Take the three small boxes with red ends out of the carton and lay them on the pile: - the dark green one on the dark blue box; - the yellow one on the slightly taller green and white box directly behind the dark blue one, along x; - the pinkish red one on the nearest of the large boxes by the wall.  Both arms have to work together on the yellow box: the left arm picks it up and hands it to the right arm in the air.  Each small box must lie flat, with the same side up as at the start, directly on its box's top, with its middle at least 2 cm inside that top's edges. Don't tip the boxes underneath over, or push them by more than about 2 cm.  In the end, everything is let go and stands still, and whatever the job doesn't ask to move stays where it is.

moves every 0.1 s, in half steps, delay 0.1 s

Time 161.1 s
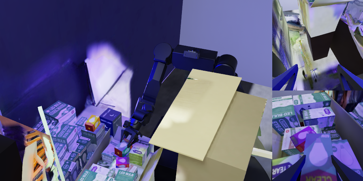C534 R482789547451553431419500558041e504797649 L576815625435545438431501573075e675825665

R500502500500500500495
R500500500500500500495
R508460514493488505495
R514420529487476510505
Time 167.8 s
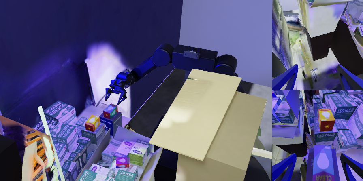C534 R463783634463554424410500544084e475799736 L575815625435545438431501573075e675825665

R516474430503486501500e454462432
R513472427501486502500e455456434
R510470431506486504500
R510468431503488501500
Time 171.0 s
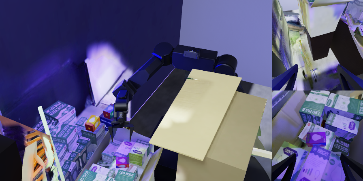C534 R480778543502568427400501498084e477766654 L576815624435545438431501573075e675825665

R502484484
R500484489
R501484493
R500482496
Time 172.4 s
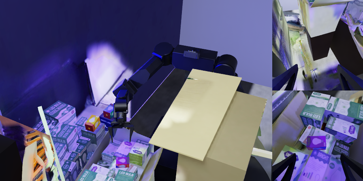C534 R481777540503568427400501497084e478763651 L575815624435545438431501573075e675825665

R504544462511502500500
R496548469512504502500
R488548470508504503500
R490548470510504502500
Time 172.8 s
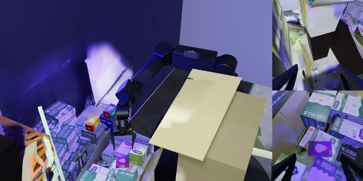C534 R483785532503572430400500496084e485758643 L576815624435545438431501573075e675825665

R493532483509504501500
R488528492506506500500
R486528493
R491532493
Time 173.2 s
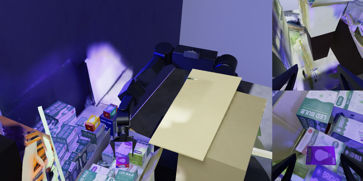C534 R483790528503573432400501496084e490755639 L576815624435545438431501573075e676825665

R496526495
R494518496
R492516497
R494516496
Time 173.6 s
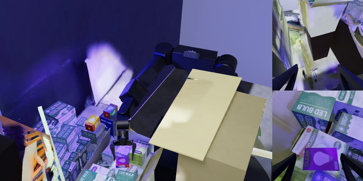C534 R483794527503574432400501497084e494753636 L576815624435545438431501573075e676825665

R496516495
R494516496
R492510501
R487508505505504502500
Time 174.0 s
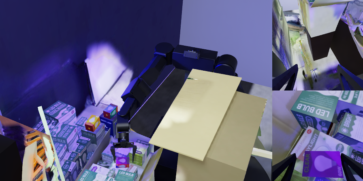C534 R484796525503573432400501496084e498749633 L576815624435545438431501573075e676825665

R494506502e504496498
R487508505
R502498499500502494500
R502496499
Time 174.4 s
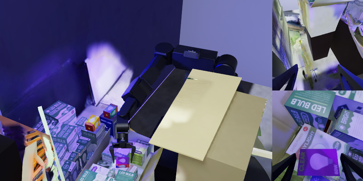C534 R482797526502575433400500497084e499748632 L576815624435545438431501573075e676825665

hold
hold
R501506502
R500504500
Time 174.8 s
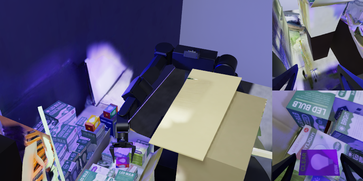C534 R482797526502575433400500497084e499747632 L576815624435545438431501573075e676825665

hold
Re494506502
Re493506505
Re493508505
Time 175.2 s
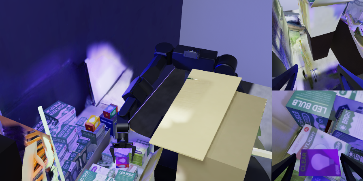C534 R483797526502575434400500497084e500747632 L576815624435545438431501573075e676825665

Re493508505
Re493508505
Re493508505
R500502500500500500495
R500500500500500500495
R500502500500500500490
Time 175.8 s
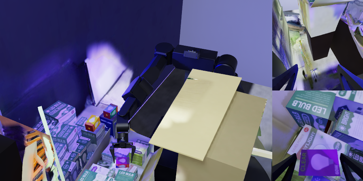C534 R482797526502575433400500497079e500747632 L576815624435545438431501573075e676825665

R500500500500500500490
R500500500500500500490
R500500500500500500490
R500500500500500500490
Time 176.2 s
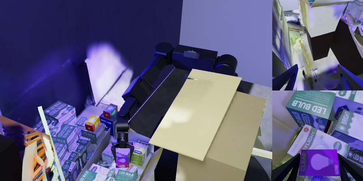C534 R482797526502575433400500497066e500747632 L576815624435545438431501573075e676825665

R500502500500500500490
R500502500500500500490
R500502500500500500490
R500500500500500500490
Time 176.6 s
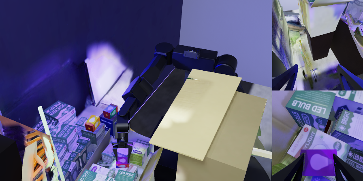C534 R482797526502575433400500497048e500747632 L576815624435545438431501573075e676825665

R500500500500500500490
R500500500500500500495
R500500500500500500495
R500466504496500500495
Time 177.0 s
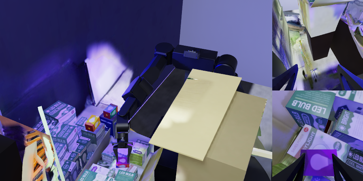C534 R482797526502575433400500497048e498749633 L576815624435545438431501573075e676825665

R499454509494500500505
R502422514482496499500
R479420543483502501500
R470408558481504501500
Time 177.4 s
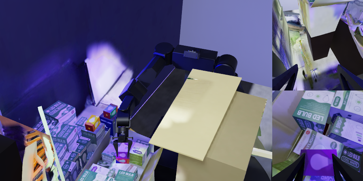C534 R481784529499572431400500501048e489756641 L576815624435545438431501573075e676825665

R464434565483506501500
R461466564487506501500
R463488563492506501500
R473500544496506500500
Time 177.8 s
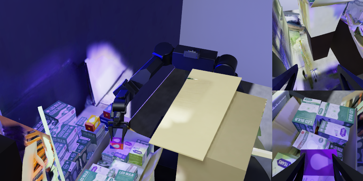C534 R473774541494566425400499507048e478764652 L576815624435545438431501573075e676825665

R470494547496506500500
R465488556494508500500
R452488567494510500500
R464502549498506501500
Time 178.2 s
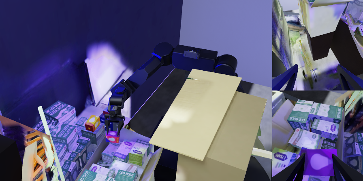C534 R467770550489563423401499513048e473768659 L576815624435545438431501573075e676825665

R469502545498506501500e484528539
R465504556497508499500e482532546
R449506569496510500500
R457508553498508501500
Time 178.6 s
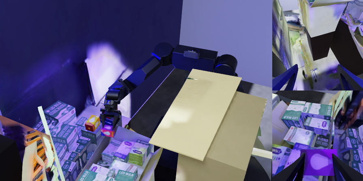C534 R462768557486561422402500517048e470771665 L576815624435545438431501573075e675825665

R462508548500506500500
R462508555500506500500
R447516570501510502500
R459518552503508501500
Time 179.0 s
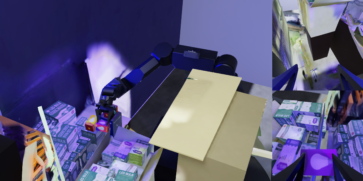C534 R452768567481560423403500524048e466774674 L576815624435545438431501573075e675825665

R466514549500506500500
R462510555500506500500
R446516572503510501500
R459512552502508499500
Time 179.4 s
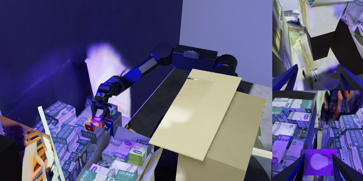C534 R446769575477560423404500528048e464775681 L576815624435545438431501573075e675825665

R468510548500506500500
R464510554500506500500
R448516572501510502500
R459512554501508502500
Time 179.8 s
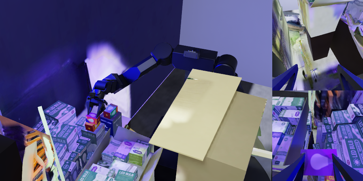C534 R437770585473560425406500534048e461776690 L576815624435545438431501573075e675825665

R468510548503506501500
R466510553500506500500
R449512571501510502500
R462514555503508501500
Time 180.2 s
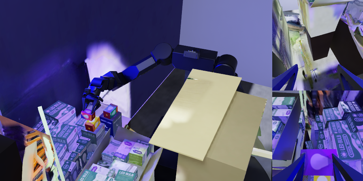C534 R429771594469559426408500539048e459776698 L576815624435545438431501573075e675825665

R468510548502506499500
R464508554500506500500
R448512572503510501500
R463510552503506501500
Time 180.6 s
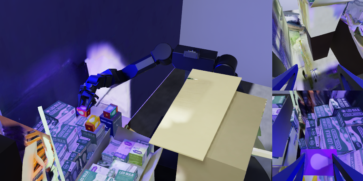C534 R423771601466559427410501543048e458775705 L576815624435545438431501573075e675825665

R467506546501506502500
R460512556503508501500
R446516572504512500500
R463510552503508501500
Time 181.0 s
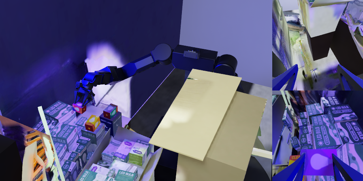C534 R414771612461558429412500548048e457774713 L576815625435545438431501573075e675825665

R457512544504506498500
R448520546507504497500
R428524560509510496500
R445516549506510498500e500492520
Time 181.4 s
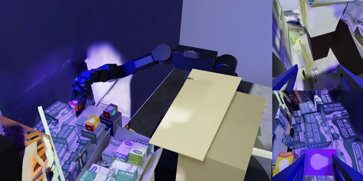C534 R408772617460559430413500549048e457772717 L575815625435545438431501573075e675825665

R449520539507508495500e499494507
R440528534510504494500
R423530539511506491500
R445510529507508495500
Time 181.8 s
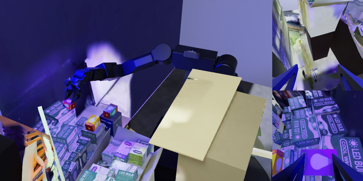C534 R396776623461564434414501551048e456770718 L575815625435545438431501573075e675825665

R447516533508508494500
R446524531512504497500
R437524535511508495500
R450524532508506494500
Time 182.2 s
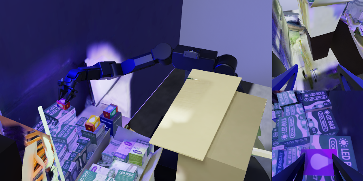C534 R388779627461568437415500553048e455766715 L575815625435545438431501573075e675825665

R466518523505506496500
R479520517506504498500
R489524511506500498500
R490524508506502498500
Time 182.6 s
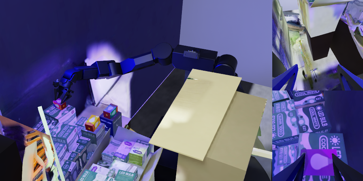C534 R382782630462571441416501555048e454764713 L575815625435545438431501573075e675825665

R493520505506502498500
R497518499
R497518499504500498500
R497520503
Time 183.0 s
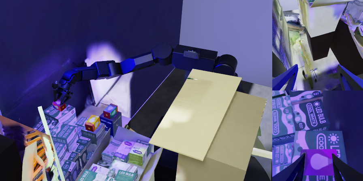C534 R381786631462572442417501555048e454764712 L575815625435545438431501573075e675825665

R496516502504500498500
R498512501
R500508500
R502504499
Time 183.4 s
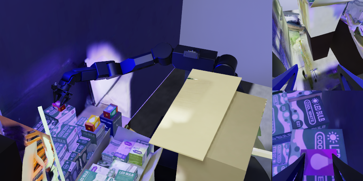C534 R380788631463574443417501556048e454763712 L575815625435545438431501573075e675825665

R502504499
R502504499
hold
hold
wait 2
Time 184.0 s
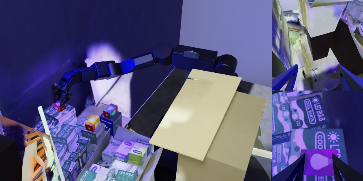C534 R380788631463574444417500556048e454763711 L575815625435545438431501573075e675825665

hold
R500500500500498500537
R500500500500500500537
R499500503500502500525
R500500500500500500506
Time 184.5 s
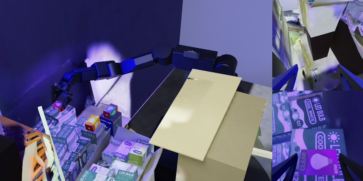C534 R380788631463574444417500556083e454763711 L575815625435545438431501573075e675825665

hold
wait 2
R511472515
R522442528
R532422530497504508500
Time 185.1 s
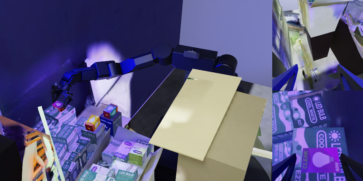C534 R382786631464575444417502556083e454763713 L575815625435545438431501573075e675825665

R533420532494510511500
R553430513494510511500
R565434499492514512500
R546456496494506511500
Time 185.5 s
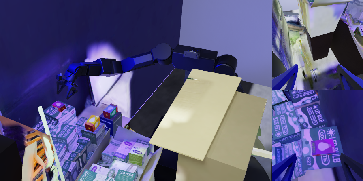C534 R391771635455571446425503566083e455765721 L575815625435545438431501573075e675825665

R520480500499498509500
R496498512
R493500514
R491502515
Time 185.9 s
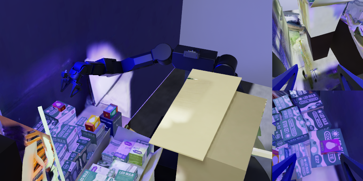C534 R395769633454568444423501564083e455766722 L575815625435545438431501573075e675825665

R491502515
R495502513
R497500508
hold
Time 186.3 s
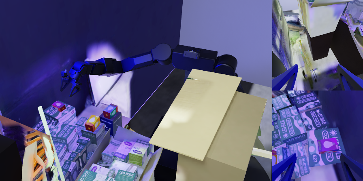C534 R394769635453569445424500565083e455765723 L575815625435545438431501573075e675825665

hold
hold
hold
hold
